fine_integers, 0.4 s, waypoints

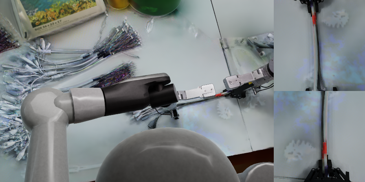R 311 -378 14, -5 48 -88, 100 10 0, 12. L 291 -159 19, 0 -28 -96, -100 -2 0, 56. Camera 108 23 1088, 25 -5 -97, -19 -98 0
31084,-37764,1401,-18329,-20219,-4672,1243,29125,-15885,1944,20926,-20479,2973,5586

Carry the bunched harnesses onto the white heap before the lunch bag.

31102,-37777,1398,-18332,-20235,-4695,0,29037,-15032,2050,21038,-20582,2840,5655
